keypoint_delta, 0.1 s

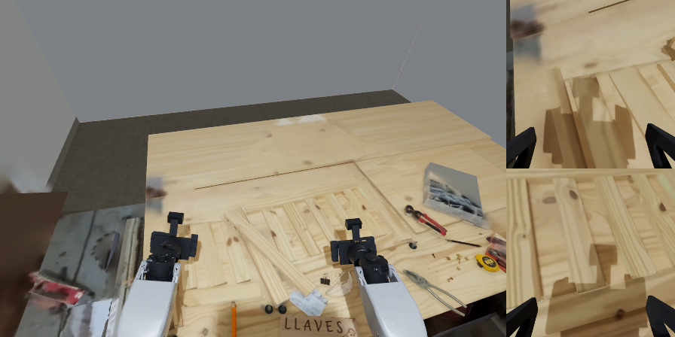R 340 750 443, 6 64 77, 99 -14 5, 89. L -221 728 441, -7 61 79, 99 13 -1, 89. Base. Camera 866, 2 68 73, 100 -3 0

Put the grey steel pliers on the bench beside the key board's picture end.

R500500500 L500500500 B507498505
